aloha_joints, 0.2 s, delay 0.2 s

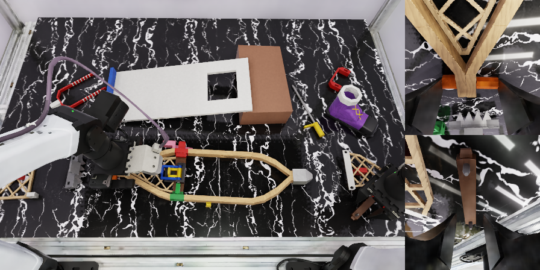R joints -37 85 43 -49 -1 15, 152 -406 23, -2 1 -100, -79 -61 1, 35. L joints -25 93 52 -44 13 69, 241 193 21, -2 -23 -97, -100 8 0, 71. Camera -10 -11 724, 45 -1 -89, 0 -100 1
[-0.438, 1.627, 0.900, -0.766, 0.221, 1.209, 0.83, -0.650, 1.487, 0.756, -0.862, -0.009, 0.260, 0.41]

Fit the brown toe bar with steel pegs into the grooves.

[-0.438, 1.627, 0.900, -0.766, 0.221, 1.209, 0.64, -0.653, 1.514, 0.736, -0.810, -0.009, 0.244, 0.40]
